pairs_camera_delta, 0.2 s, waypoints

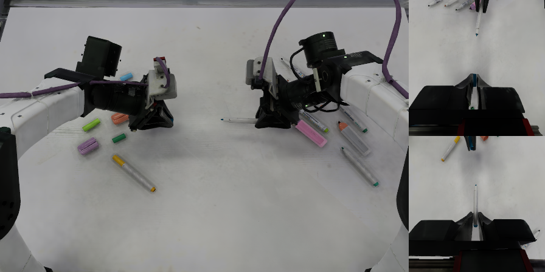R 117 -38 790, -77 25 59, 8 -88 47, 11. L -77 -36 800, 84 18 51, 9 88 -46, 11. Camera 802, -1 -41 -91

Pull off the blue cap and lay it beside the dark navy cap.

R: position x=+41 y=+20 z=+7 rotation rx=-1.5 ry=+3.4 rz=+4.8 grip=-11 | L: position x=-45 y=+8 z=+3 rotation rx=-2.0 ry=-2.1 rz=-1.6 grip=-11
